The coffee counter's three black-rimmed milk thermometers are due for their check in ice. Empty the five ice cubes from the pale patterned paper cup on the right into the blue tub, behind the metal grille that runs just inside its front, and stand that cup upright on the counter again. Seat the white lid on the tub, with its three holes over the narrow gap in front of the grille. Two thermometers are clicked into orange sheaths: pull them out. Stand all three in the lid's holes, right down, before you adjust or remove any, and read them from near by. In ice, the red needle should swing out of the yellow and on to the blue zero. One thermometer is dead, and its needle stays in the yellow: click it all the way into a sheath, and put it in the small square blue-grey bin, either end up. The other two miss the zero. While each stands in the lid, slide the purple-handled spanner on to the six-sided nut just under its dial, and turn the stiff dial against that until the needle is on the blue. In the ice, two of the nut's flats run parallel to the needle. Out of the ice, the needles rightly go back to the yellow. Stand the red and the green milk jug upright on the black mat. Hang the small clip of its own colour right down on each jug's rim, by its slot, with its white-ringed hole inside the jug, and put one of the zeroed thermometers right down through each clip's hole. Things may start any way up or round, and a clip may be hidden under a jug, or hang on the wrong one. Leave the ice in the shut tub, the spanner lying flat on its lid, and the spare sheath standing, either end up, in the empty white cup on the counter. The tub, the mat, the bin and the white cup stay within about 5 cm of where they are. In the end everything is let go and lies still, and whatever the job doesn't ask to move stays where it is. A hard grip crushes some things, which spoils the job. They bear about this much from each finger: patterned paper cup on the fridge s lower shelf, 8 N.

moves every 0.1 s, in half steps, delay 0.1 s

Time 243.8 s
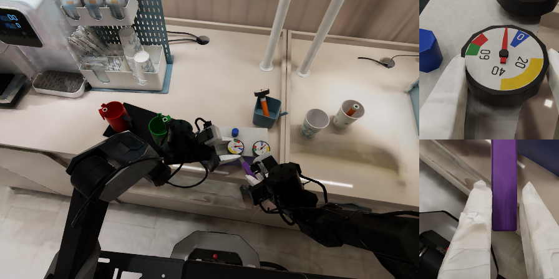C563 R531664305466571561587500549016 L521662324589534530532499405050

L500500498502470500490
L500500498502470500490
L500502498500468500490
L500500498500468500490
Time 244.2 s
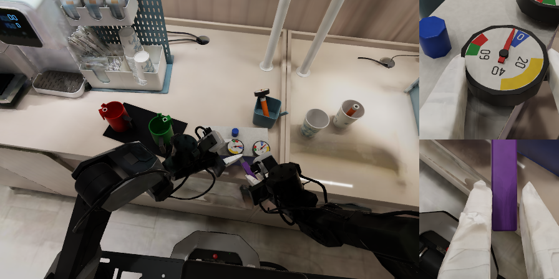C563 R531664305465571561587500549016 L521662324582533547550500414050

L500500498500470500490
L500502498500470500490
L500502500500470500490
L500500500500482500490
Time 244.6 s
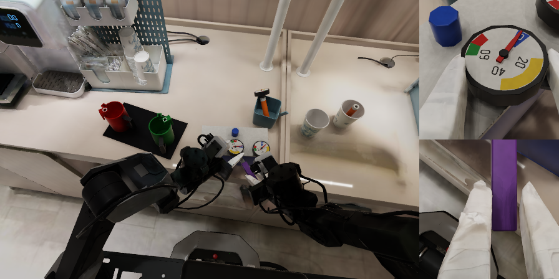C563 R531664305465571561587500549016 L521662324567533567571500429050

hold
hold
hold
L500502500500510500490
L500502500500522500490
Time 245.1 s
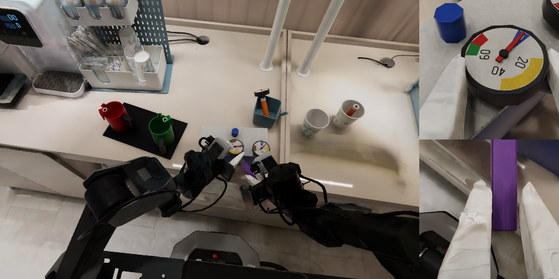C563 R531664305465571561587500549016 L521662324567533567571500429050

R505498489 L498500502500516500490
R512498477
R517496468
R518498466
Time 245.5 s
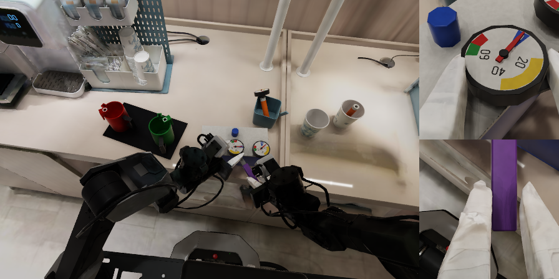C563 R533664301465571562587500549016 L521662324571533562566500425050

R522500459
R528502457
R519502472 L500486500
R509504489 L502474502
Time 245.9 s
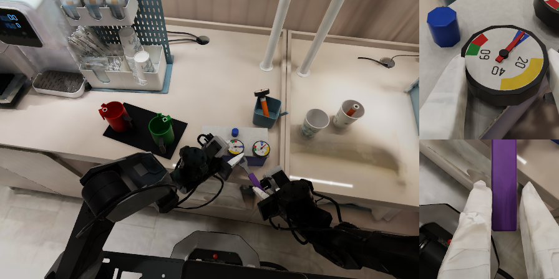C563 R536663295464570562587500550016 L521662324571534562565500424050

R504504498 L502462500
R506506497 L502448502
R506506497 L502438502
R504506498 L502434502
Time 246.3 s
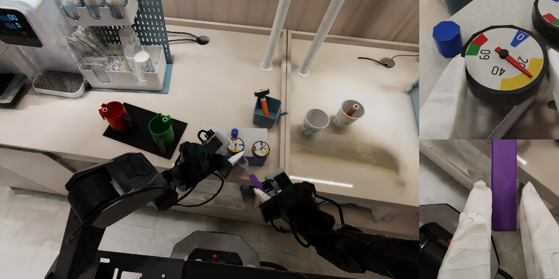C563 R536663295464570562587500550016 L520656324571536561565500424050

R504504498 L502432502
R504504498 L504432502
L502432502
L502432500
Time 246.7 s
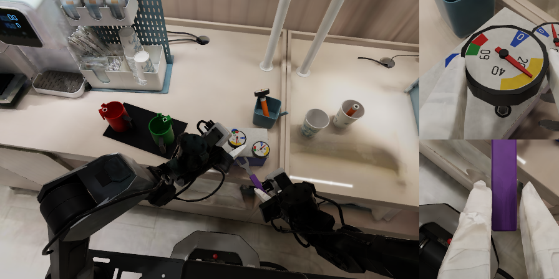C563 R536663295465570562587500549016 L521646324571536561565500424050

L494430505504498498490
L489430507504496498490
L463444514504492498490
L438460523502488498490
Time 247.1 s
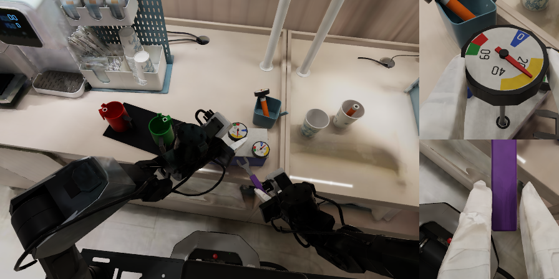C563 R536663294465570562587500549016 L518635325570535562566500425050

L440476523502488500490
L440486521500488500490
L434488523500486500490
L423486528502484500490
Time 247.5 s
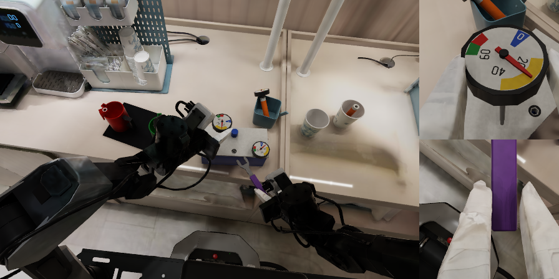C563 R536663294465570562587500549016 L506633329564536568573501431050

L450486517502490498490
L450486517502490500490
L440488521502490500490
L423484528502484500490
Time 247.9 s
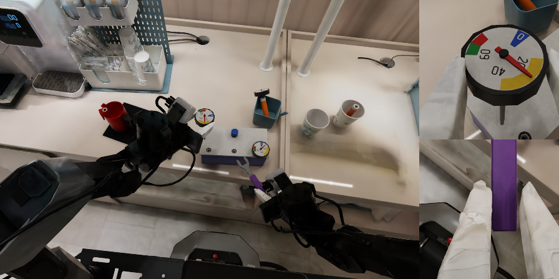C563 R536663294465570562587500549016 L495632333559536572577501436050

L448488520502488500490
L452486517502490500490
L440488519502490500490
L422484526502484500490
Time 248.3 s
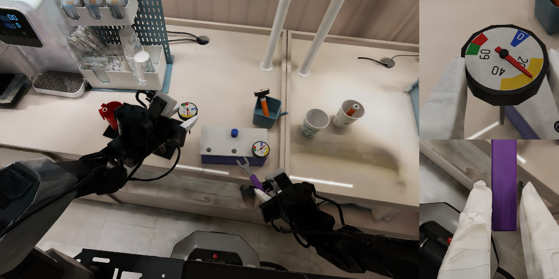C563 R536663294465570562587500549016 L484630336554536576581501442050

L448488518502490500490
L450488517502490500490
L438486521502488500490
L422484526504484500490
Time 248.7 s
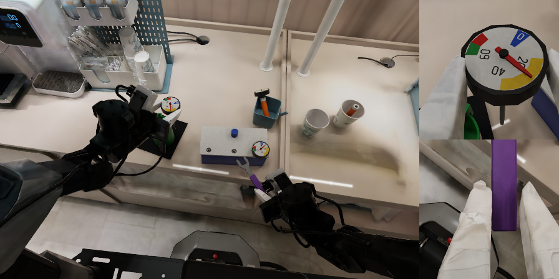C563 R536663294465570562587500549016 L473630340548537580585502448050

L448486518504490500490
L450488517502490500490
L438486521502488500490
L422484526502484502490
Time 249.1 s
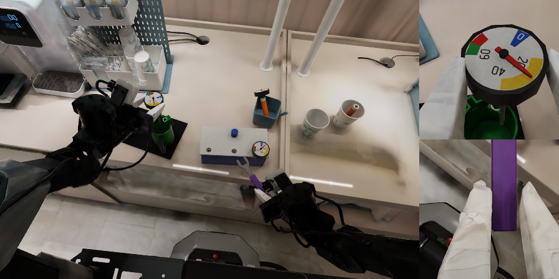C563 R536663294465570562587500549016 L462629344542537583589502454050

L450484519504490502490
L450484519504490500490
L438488523502488500490
L421488529502484502490
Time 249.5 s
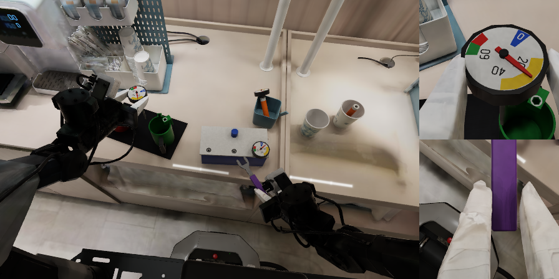C563 R536663294465570562587500549016 L451627347535537586592503461050

L450492517502490502490
L450494517500490500490
L440494523500488500490
L421490529502484502490
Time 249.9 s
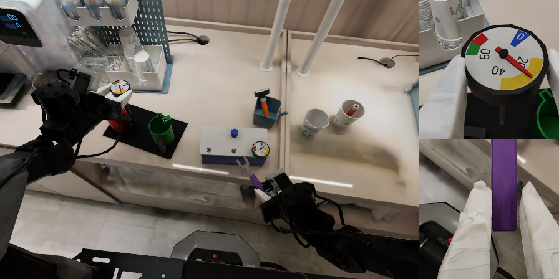C563 R536663294465570562587500549016 L442626350530537588594503466050

L450492517502490502490
L448494518500490500490
L438492523500488500490
L424492526502484502490
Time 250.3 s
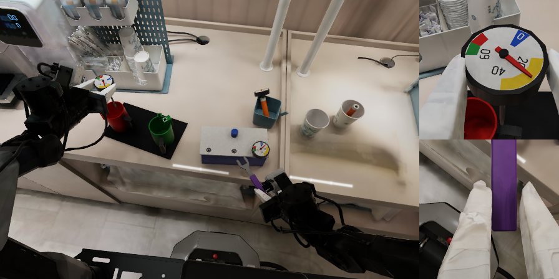C563 R536663294465570562587500549016 L429625355522537590597504475050

L450494517502490502490
L459498514500492502490
L462500516500492502490
L461500514502492500490
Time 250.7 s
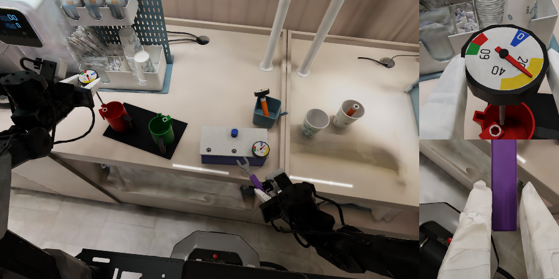C563 R536663294465570562587500549016 L420624358516537591598505481050

L471502511502494500490
L487506505
L500508502
L504512500
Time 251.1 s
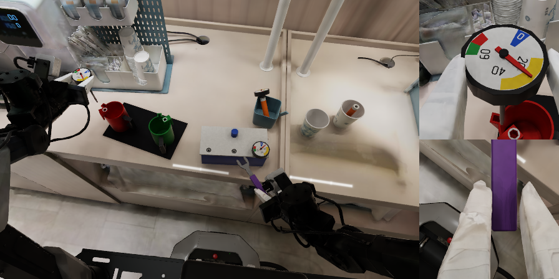C563 R536663294465570562587500549016 L417625359514536592598505483050

L504516500498498500490
L508514501
L510512501
L506508499
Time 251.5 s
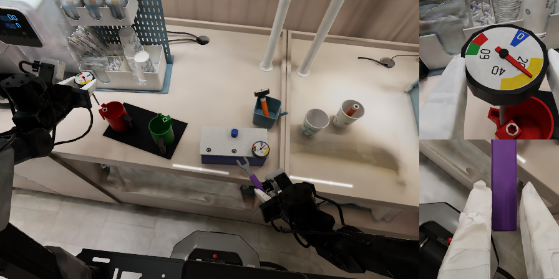C563 R536663294465570562587500549016 L418628359513537592598506483050

L504506500
hold
hold
hold
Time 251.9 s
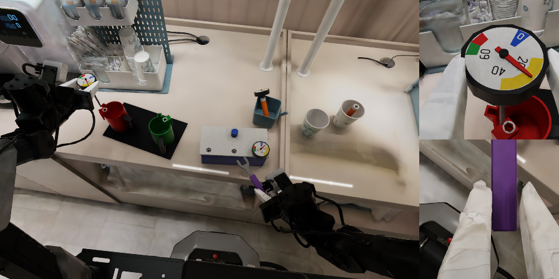C563 R536663294465570562587500549016 L418629358514537592598505483050

hold
hold
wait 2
L502504500
L506508499
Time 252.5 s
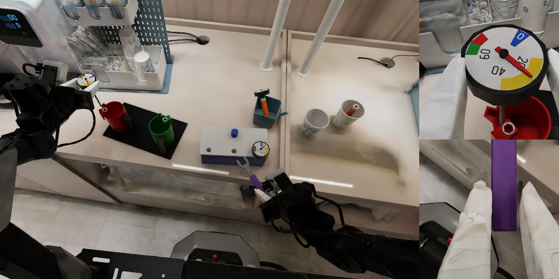C563 R536663294465570562587500549016 L418629359513537592599505484050

L508510499
L508512497
L510512497
L508510497
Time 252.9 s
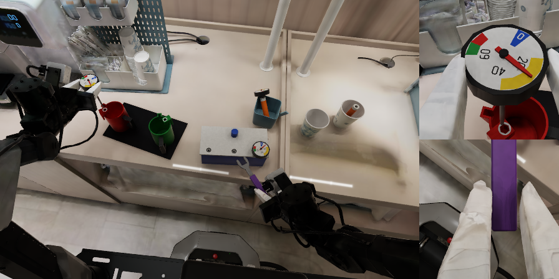C563 R536663294465570562587500549016 L420631358513536592599505484050

L504506500
hold
L500506500
L500510500
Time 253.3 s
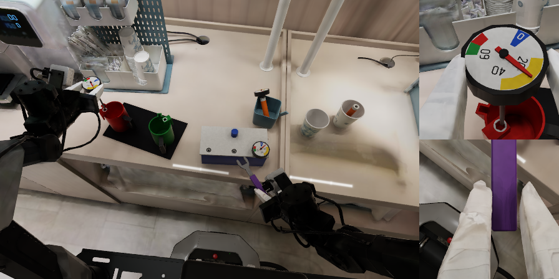C563 R536663294465570562587500549016 L420632358513537592598505484050

L498512498
L496514496
L492510497
L496504496
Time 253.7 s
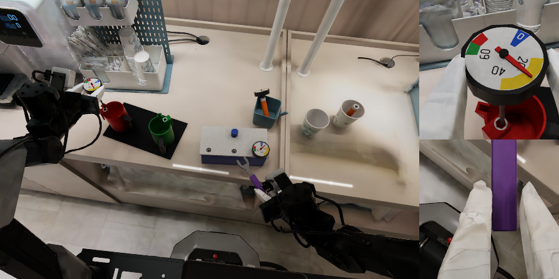C563 R536663294465570562587500549016 L420634358514537592598505483050

L500502496
L504502500
L504502502
L505502506
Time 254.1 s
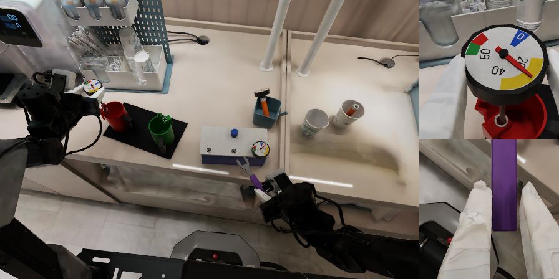C563 R536663294465570562587500549016 L420635358513537592599505484050

L503500508
L499502506
L495500507
L492502501
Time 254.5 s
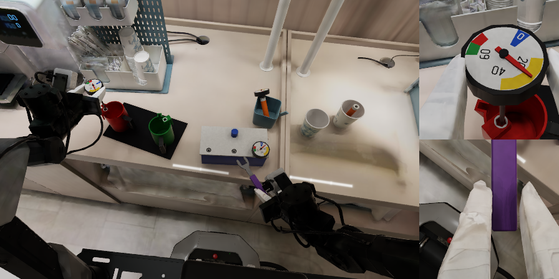C563 R536663294465570562587500549016 L420635359513537592599505484050

L493502495
L497506494
L500510496
L500508498
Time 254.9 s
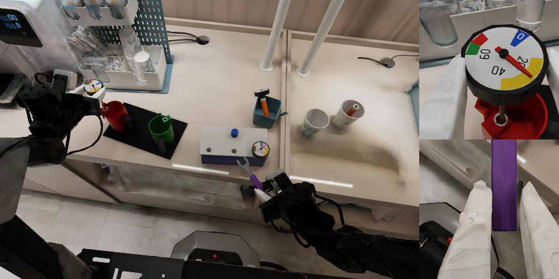C563 R536663294465570562587500549016 L420636358513536592598505483050

L500510498
L498514498
L498510500
L498512500
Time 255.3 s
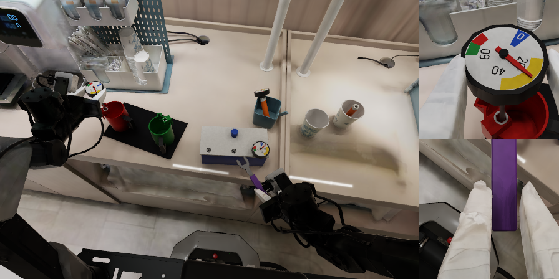C563 R536663294465570562587500549016 L420638358513537592599505484050

L496514498
L498512498
L498506498
hold
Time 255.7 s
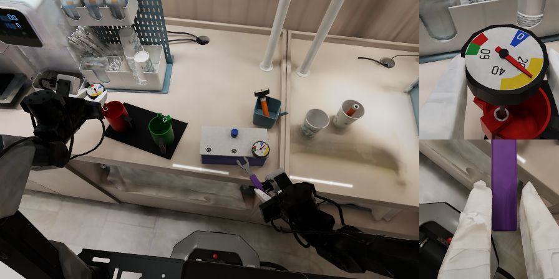C563 R536663294465570562587500549016 L420640358513537592599505484050

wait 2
R513474505500494502490 L496512498
R525448511500486502490 L496526498
R533424523502486504490 L496536498
R522442520504492504490 L498528498
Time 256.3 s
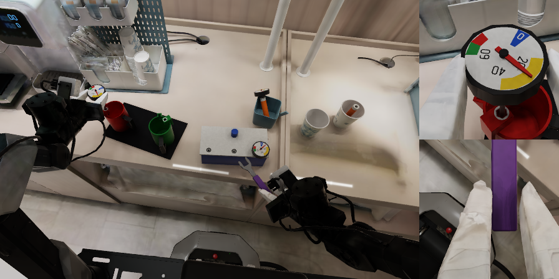C563 R540657295459572557582501558016 L420643358513536592599505484050

R530450519504488502490 L498526498
R540452518500478500490 L498528498
R553440528502482502490 L496532498
R533454525504492504490 L496526498
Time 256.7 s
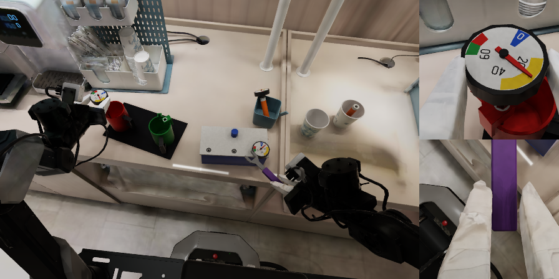C563 R546648298451571550572501569016 L420648358513536592599505484050

R541470524502488502490 L496526498
R551478523500472500490 L496530498
R556480530498484500490 L496528498
R556498532498484502490 L498532496
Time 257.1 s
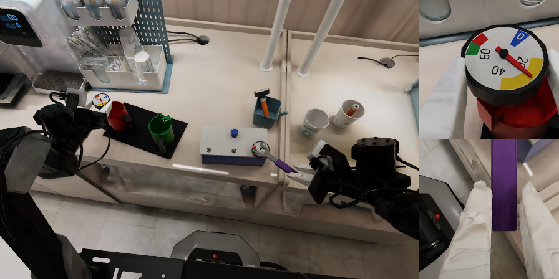C563 R555643302444571544563501578016 L419653358513537592599505484050

R560514530500472502490 L496524498
R551518525498484500490 L496518498
R543528524496488500490 L498512498
R542536520500478502490 L498502500
